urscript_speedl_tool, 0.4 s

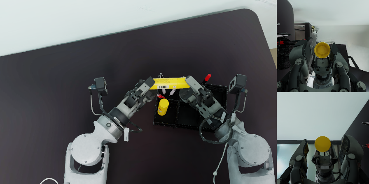R 135 913 295, -62 0 78, 0 100 1, 64. L 31 911 292, 66 -1 75, 0 -100 -1, 32. Camera 1164, 0 96 28, 100 0 0

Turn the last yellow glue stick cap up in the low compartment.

speedl(in_tool([-0.004, 0.000, -0.001, 0.00, 0.00, 0.00]), a=5) # right
rq_move(205) # right
speedl(in_tool([-0.003, -0.001, 0.001, 0.00, 0.00, 0.00]), a=5) # left
rq_move(255) # left
